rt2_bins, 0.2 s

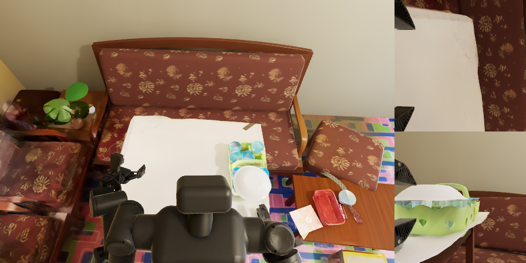R 197 -290 73, 97 24 -2, -1 -1 -100, 52. L 375 328 150, 78 -23 -58, -26 -96 3, 108. Camera -140 2 1232, 55 2 -84, 4 -100 0

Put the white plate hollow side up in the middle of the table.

0 145 132 130 128 127 128 133 128 128 128 128 128 128 0
